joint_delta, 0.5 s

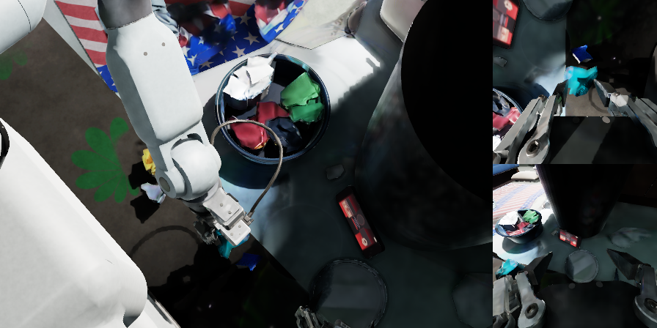R joints -121 48 42 113 33 -2 -6, 297 -338 223, 78 20 -60, 26 -96 2, 101. L joints -13 -81 104 -101 -86 31 -20, 238 -83 133, 1 -27 -96, -100 -6 1, 49. Camera 131 -250 1352, 18 20 -96, 73 -68 0

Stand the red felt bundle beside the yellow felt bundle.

L503552469520332472416499
